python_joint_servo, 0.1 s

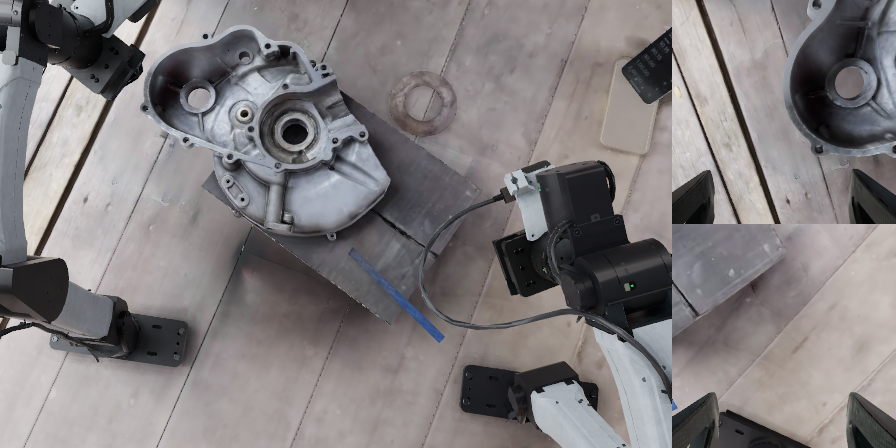R joints 23 67 78 -86 1 -6, 191 -230 240, 23 8 -97, 49 -87 5, 64. L joints 2 97 108 -85 5 33, 347 309 263, 27 -7 -96, -51 -86 -8, 67. Camera 57 -12 1066, 15 2 -99, 15 -99 0
right.servo_j([0.408, 1.169, 1.357, -1.507, 0.020, -0.106])
right.gripper.move(0.064)
left.servo_j([0.040, 1.692, 1.885, -1.489, 0.088, 0.573])
left.gripper.move(0.067)

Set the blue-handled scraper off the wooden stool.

right.servo_j([0.597, 1.172, 1.291, -1.512, 0.051, -0.006])
right.gripper.move(0.059)
left.servo_j([-0.001, 1.776, 1.949, -1.512, 0.073, 0.703])
left.gripper.move(0.063)
